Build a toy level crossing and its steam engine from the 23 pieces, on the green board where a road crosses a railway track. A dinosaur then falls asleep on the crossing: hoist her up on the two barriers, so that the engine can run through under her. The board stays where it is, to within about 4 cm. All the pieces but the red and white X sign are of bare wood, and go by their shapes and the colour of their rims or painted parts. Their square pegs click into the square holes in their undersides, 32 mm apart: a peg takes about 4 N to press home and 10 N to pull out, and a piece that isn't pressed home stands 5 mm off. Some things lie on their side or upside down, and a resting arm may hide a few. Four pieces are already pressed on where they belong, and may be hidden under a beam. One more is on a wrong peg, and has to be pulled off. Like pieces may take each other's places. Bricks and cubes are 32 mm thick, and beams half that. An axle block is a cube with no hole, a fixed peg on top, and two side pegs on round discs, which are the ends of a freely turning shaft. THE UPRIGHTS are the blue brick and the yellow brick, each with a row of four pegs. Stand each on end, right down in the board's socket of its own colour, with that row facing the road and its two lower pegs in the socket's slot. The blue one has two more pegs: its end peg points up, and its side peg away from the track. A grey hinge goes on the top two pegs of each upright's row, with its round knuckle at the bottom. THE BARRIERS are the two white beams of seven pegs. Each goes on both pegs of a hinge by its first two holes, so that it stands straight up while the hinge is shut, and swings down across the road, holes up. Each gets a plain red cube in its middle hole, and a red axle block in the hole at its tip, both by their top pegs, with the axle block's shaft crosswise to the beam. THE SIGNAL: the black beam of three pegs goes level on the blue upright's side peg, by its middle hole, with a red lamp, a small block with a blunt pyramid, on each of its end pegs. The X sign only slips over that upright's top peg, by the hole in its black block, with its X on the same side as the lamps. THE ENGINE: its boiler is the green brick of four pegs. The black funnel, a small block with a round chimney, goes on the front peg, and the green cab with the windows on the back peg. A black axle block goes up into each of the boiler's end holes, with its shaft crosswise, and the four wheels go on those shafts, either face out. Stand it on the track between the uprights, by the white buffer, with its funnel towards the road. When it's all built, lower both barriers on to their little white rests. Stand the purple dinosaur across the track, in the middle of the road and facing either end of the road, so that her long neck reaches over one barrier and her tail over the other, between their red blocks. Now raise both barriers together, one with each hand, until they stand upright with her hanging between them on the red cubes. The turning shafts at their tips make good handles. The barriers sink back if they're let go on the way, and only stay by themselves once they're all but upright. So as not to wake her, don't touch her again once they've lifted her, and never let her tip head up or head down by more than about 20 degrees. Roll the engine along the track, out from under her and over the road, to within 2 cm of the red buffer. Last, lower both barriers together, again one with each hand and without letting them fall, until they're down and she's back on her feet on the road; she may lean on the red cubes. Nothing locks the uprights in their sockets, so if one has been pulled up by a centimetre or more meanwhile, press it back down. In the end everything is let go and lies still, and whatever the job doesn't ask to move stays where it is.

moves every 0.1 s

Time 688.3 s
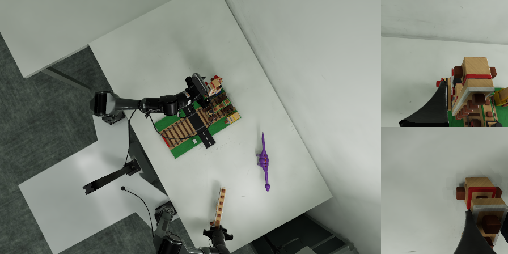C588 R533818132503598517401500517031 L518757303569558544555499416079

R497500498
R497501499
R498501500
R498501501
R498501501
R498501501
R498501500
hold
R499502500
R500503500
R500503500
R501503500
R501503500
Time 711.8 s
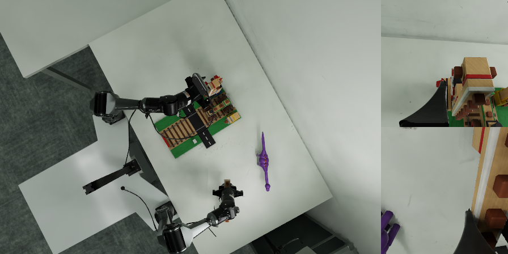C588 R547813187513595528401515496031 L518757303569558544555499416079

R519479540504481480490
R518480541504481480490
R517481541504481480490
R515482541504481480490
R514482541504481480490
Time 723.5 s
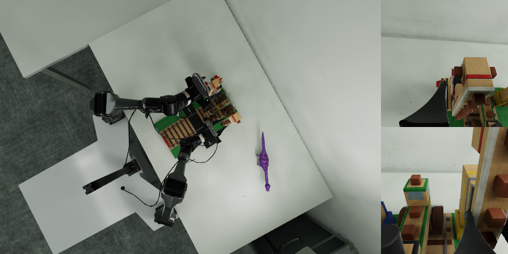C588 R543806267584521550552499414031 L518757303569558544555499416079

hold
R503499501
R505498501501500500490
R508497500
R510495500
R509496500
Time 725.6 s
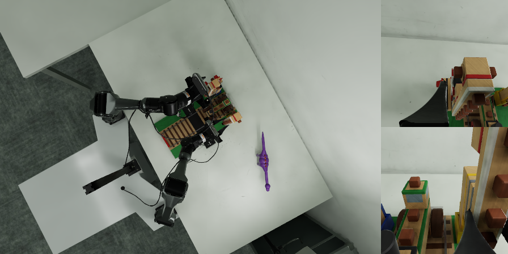C588 R544806268584520551552499415031 L518757303569558544555499416079

R509493498
R509494498
R509493498
R509494498
R509494498
R509493498
R509493498
R509493498
R509493498
R509493498
R505495498501501500490
R502495498
R499496498
R499497497
R496498497501500500490
R494499497
R492500497500499501490
R493500496
R493500496
R494500497
R494500497
R494500497
R494500497
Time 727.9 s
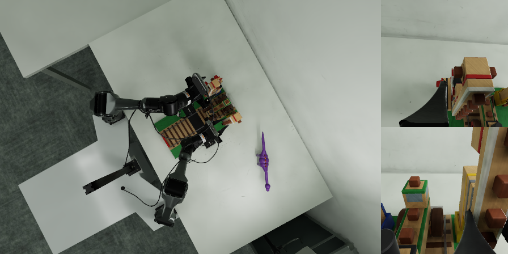C588 R544806268583520551552500415031 L518757303569558544555499416079

R494500497
R494500497
R494500497
R494500497
R494500497
R494500497
R494500497
R494500497
R494500497
R494500497
R498500499 L499500499501500499500
R502501502 L499500498
R502501501
L499499498
R500501500499500500517 L500498498
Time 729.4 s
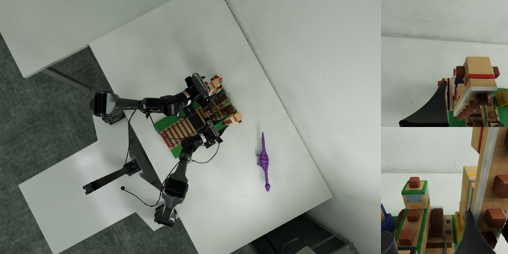C588 R544806268583521551553500415032 L518757303568558545555500417079

R500501500499500499517 L500498498
R500500500499500499515 L500498498
L499498498
hold
hold
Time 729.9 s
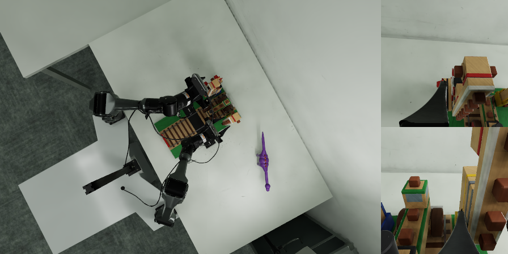C588 R544806268583521551553499415047 L518757303569557545555500416079

hold
R490498495
R481496489501501500500
R477494486501500500500
R480494486
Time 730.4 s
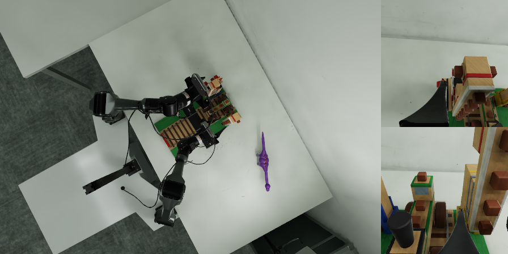C588 R538804266583521552554498416047 L518757303569557545555500416079

R489488482501497500500
R495482477500493500500
R500475472500489501500
R503473470500486503500
R503475471500486504500
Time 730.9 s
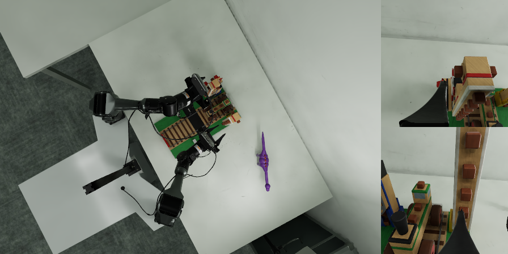C588 R537794256576520562563499423047 L518757303569557545555500416079

R501475472499486506500
R499474472498485508500
R498477475498487508500
R501476478496490511533
R504474481494492513533
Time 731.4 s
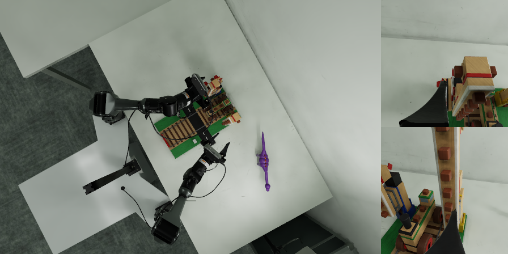C588 R537782247562527574576505435069 L518757303569557545555500416079

R506475484493494513519
R508470493492498513500
R508468501491501513500
R507476502492502510500
R504478507492504511500
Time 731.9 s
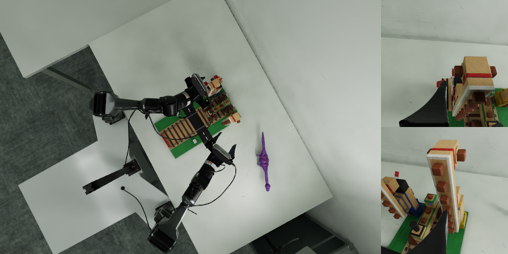C588 R540768247554542573577511437080 L518757303569557545555500416079

R502479514492506512500
R504479520491512510500
R505482523490516507500
R505493514492513504500
R504497513494513500500
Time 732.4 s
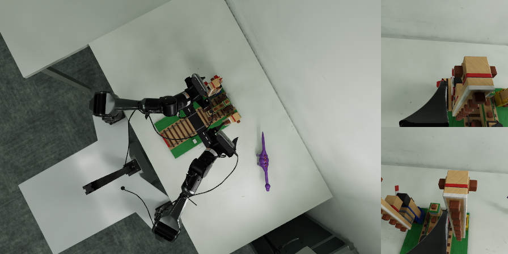C588 R541758256559553561567511426080 L518757303569557545555500416079

R502499514495512498500
R502498516496512497500
R501498514497511497500
R502500508497508498500
R503502506498506499500
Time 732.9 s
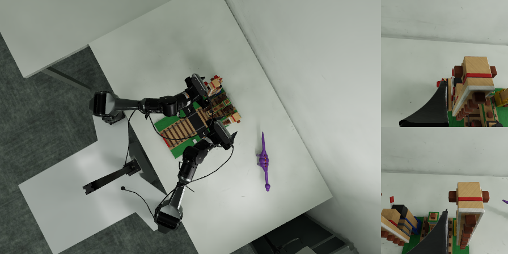C588 R541756262568552552559505419080 L518757303569557545555500416079

R503503505498505499500
R503504506498505498500
R502504506498504498500
R502504506498504498500
R503504506499504498500
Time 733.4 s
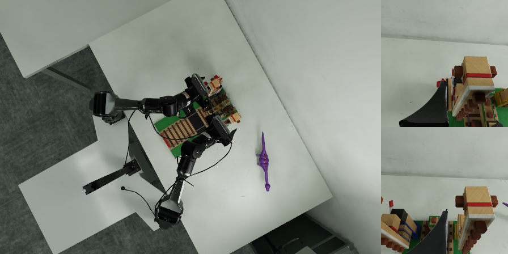C588 R540756266571551549556502417080 L518757303569557545555500416079

R503504504499504498500
R503504501499503499500
R503503499499503500500
R503503498
R503503497
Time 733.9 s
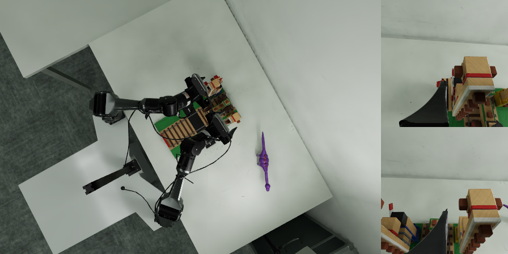C588 R541756267572550548555501417080 L518757303569557545555500416079

R502504497
R502503498
R501502499
hold
hold
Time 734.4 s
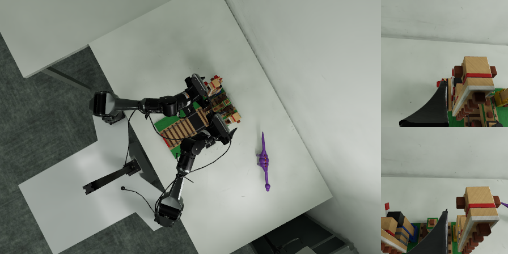C588 R541757267573551546554501416080 L518757303569557545555500416079

hold
hold
R505503503 L506504504
R510507506 L511509508
R514510508 L515512510
R515510509 L517514510
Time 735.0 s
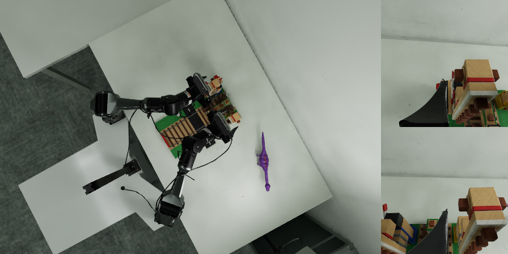C588 R543760268573551546553500415080 L520759304569556545555499416079

R514507508 L516512509
R511505507 L514510507
R509504506 L512508506
R508503506 L510508505
R507502506 L509507504
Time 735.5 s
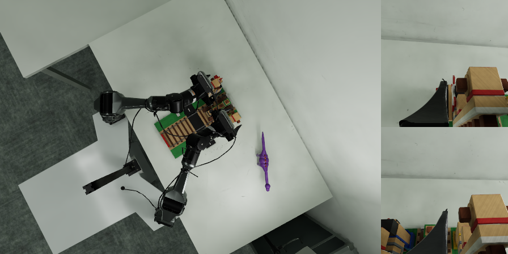C588 R547762270573551545553500415080 L524761306569556545555499417079

R507502506 L509507505
R507503506 L509508505
R506503505 L508508504
R504502503 L507506503
R502500503 L505505502
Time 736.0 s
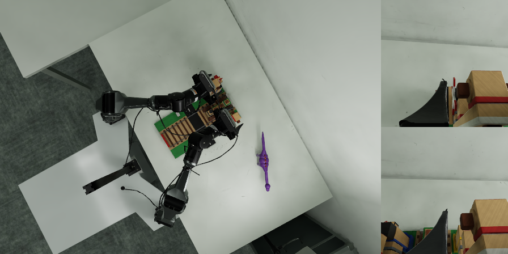C588 R549763272573551545553500415080 L525763307569556545555500416079

R501499502 L504503502
R501499502 L504503502
R501499502501498500460 L504504502500501501460
R501499501500498500460 L503503501500501501460
R501500501500499500460 L502502500500500501460
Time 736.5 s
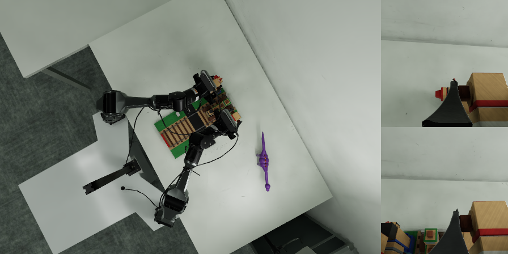C588 R549763272573550547554500416057 L526763308569557545554500416058

R500500500500500500460 L501502500500500500460
R500500500500500500460 L500501500500500500460
R500500500500500500460 L499501500500500500460
hold
hold
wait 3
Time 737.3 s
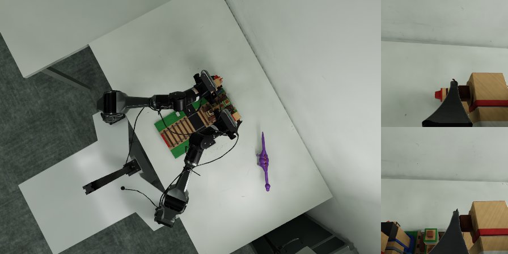C588 R549763272573551547554500416057 L527763308570556544554500416058

hold
L499502500
hold
R498501499 L498502499
R496501499 L496503497500499502490
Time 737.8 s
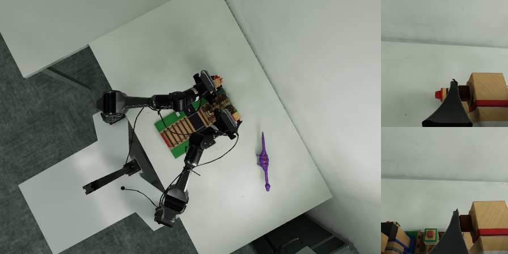C588 R549763272573551547554500416057 L527763308570556545554500416058

R493501497500500501490 L494503495
R491501495499500502490 L491503495498499502490
R488502492 L487503493498499503490
R484503490498500502490 L484504491498499504490
R479504487497501504490 L479505488497499505490
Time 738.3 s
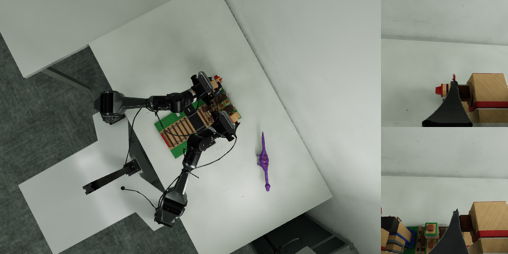C588 R546763270571552547554501416057 L523763306569557544554500416058

R476505486497501504490 L476506485497499506490
R472508483496501505490 L471509483496499506490
R469510480496501505490 L468511481496499507490
R466514478495501506490 L465515479496499507490
R464517477495501507490 L464518478495499508490
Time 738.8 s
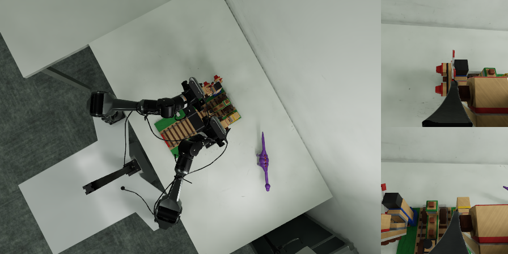C588 R535766263568558544554501416057 L512766299565563542554500416058

R464520477495501507490 L463522477495499508490
R464524477495501507490 L464524478495499509490
R473519482496501505490 L473520483496499507490
R474522483496501505490 L474522484496499507490
R473526482496501506490 L473526484496499507490
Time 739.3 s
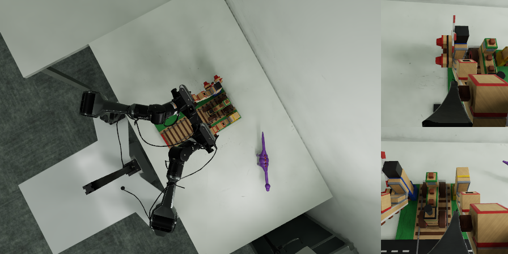C588 R524773256564565541554501416057 L500773291560570538554500416058

R476523484496501505490 L476524486497499506490
R476527485496500505490 L477527485497499506490
R475531485496500506490 L477530484496499506490
R479527488497500505490 L482525488497499505490
R481530489497500505490 L483527489497500505490
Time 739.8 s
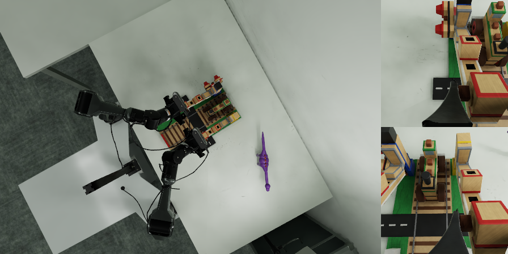C588 R514783250559571538554500416057 L490784285554576535555500416058

R481532489497500506490 L484529489496500505490
R484526492498500505490 L488523491497500504490
R486529493498500505490 L489525492497500504490
R486533493497500504490 L489528491497500504490
R487537493497499505490 L490533492497500504490
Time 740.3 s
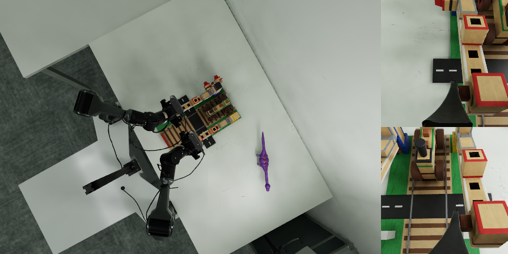C588 R509795246554577535554500416057 L485796282549581532554500416058

R489537494497500505490 L491533493497500504490
R493526496498500503490 L495522495498500503490
R495522498498500502490 L497518497499499503490
R497520498498500502490 L497517499499499503490
R498519498 L497517499499499503490
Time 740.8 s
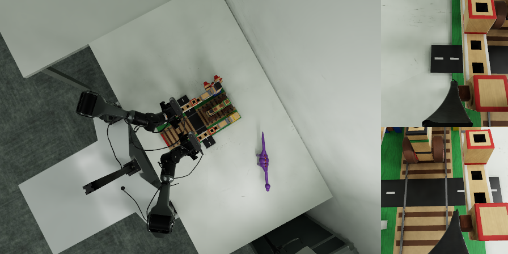C588 R506805244550581532553501415057 L482806280545584530555500416058

R499517498498500501490 L498516499499499503490
R499514499 L498514500
R499512499498499501490 L498512500
R499511499 L499510500500500502490
R500510499 L499509500
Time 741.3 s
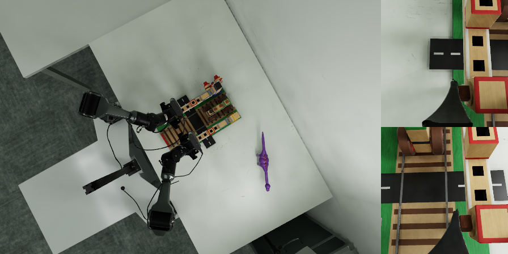C588 R506810244548582531553501415057 L482810280544585529555500416058

R500511499 L499510500499500502490
R500509499 L499509500
R500507499499499500490 L499507500
R500505499 L499505500
R500504500 L499504500
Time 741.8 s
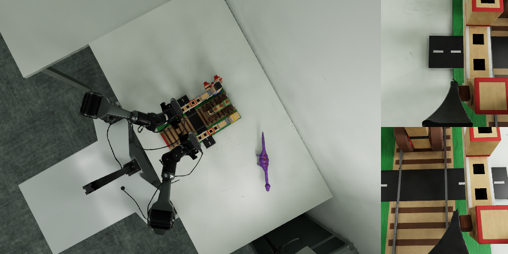C588 R506812244548582531553501415057 L482812280543586528554500416058

R500503500 L499503500
R500503499 L499503500
R500503500 L499503500
R500503500 L499503500
R500502500 L499503500
R500502500 L499503500
R500502500 L499503500
R500502500 L499502500
R500502500 L499502500
L499502501
L500502501
L499502501
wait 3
R500502500499500500522 L500502500500499502521
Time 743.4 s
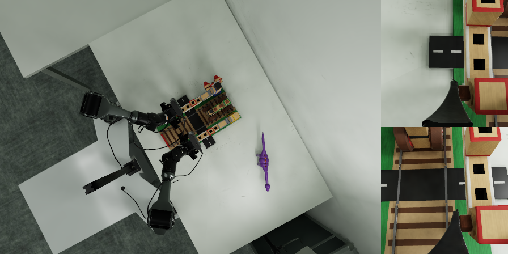C588 R506812244548582531553500415058 L482812280543586528555500416059

R500502500499500500522 L500502500500499502521
R500502500499500500518 L500501500500500501518
R501498498 L502494499
R501496498 L503492499
R501496498 L503492499
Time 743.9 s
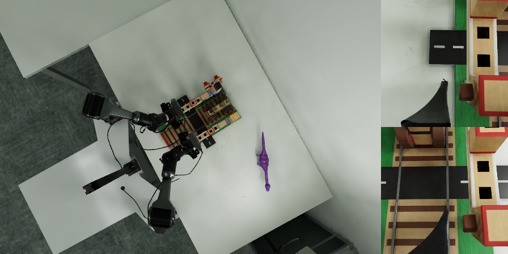C588 R505814244547583530554500416078 L481815280541587528555501417077

R501497498 L502493500
R494486495 L497483496
R488476492 L492474492
R484466489 L486464492
R481462489 L484459492
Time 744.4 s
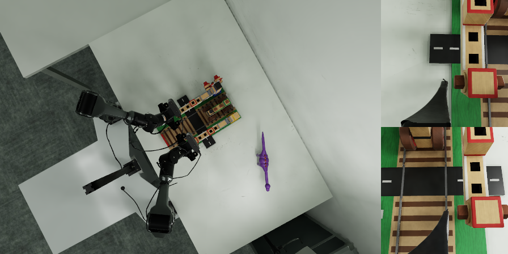C588 R503806242548582530554500416078 L479806278543586528555499417077

R495463491496498500500 L486466509500503503500
R509465493492495499500 L490474525499506505500
R513474495491494500500 L493485527499507505500
R518484496491493501495 L496492531499508503500
R521491497490492502495 L497497535499508501500
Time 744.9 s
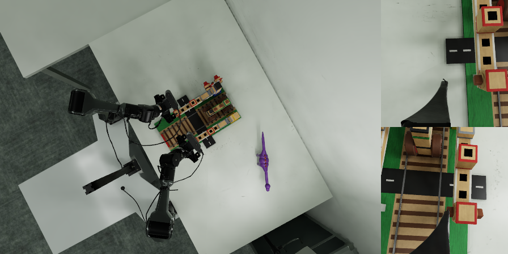C588 R506795241547584527561492421075 L475797287540589524550501413077

R525493498489490502500 L499499540500509500500
R527498498489489502500 L499502540500508498500
R528501498490488502500 L499505540501507497500
R528503498490487503500 L499506541502506495500
R518502500494491503500 L500504527501504496500
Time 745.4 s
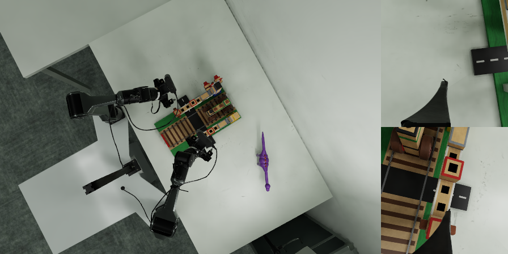C588 R518793240541588522573483433074 L473799305542588521543501410077

R523503499494489503500 L500504523501503496500
R530504499494487503500 L500505523501501497500
R531504499494487502500 L499506522502501497500
R533504498495486501500 L501505513
R535504497496485501500 L502505505
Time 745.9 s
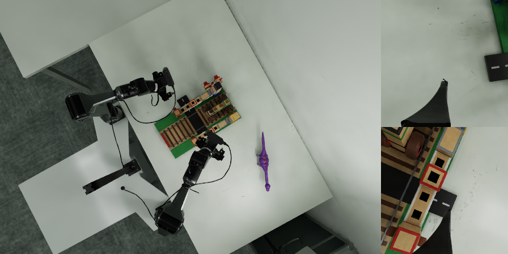C588 R530794239536591521583480448074 L472799312546586521541501409077

R536504497497485501500 L503504502
R538504496498485500500 L503504501
R539504496499485499500 L502504501
R541504495499485499500 L502503501
R542504494500485498500 L501503501
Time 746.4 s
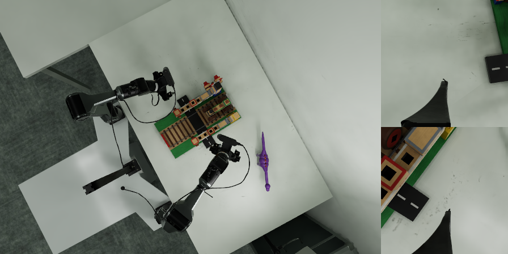C588 R546796235531592523592477468074 L472800312546586521541501409077

R542504493501486497500
R541504492502486497500
R542504490502487496500
R542504489502488495500
R542503488502488494500
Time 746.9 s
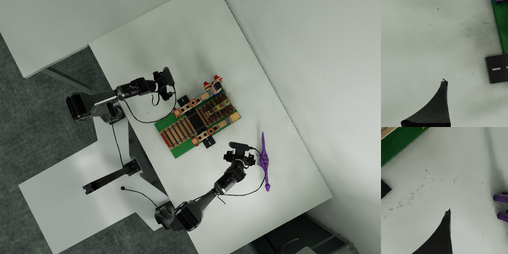C588 R563799229529591528595474486074 L473800312546586521541501409077

R541504487502489493500
R541504485502489493500
R541505484502490493500
R539506484502491493500
R534506486502493493500
